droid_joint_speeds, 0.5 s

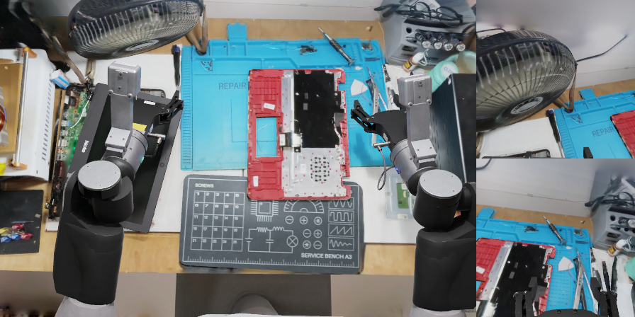R joints -10 12 2 -124 9 61 6, 459 -208 135, 78 14 -61, 17 -99 -2, 70. L joints 9 18 3 -126 -24 60 7, 462 215 154, 80 -13 -59, -16 -99 0, 70. Camera 163 52 987, 21 1 -98, 2 -100 0

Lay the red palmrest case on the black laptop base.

[0.26, 0.44, -0.09, 0.16, 0.11, 0.16, 0.38, 0.00, 0.46, 0.32, -0.05, -0.17, 0.11, -0.47, -0.18, 0.30]
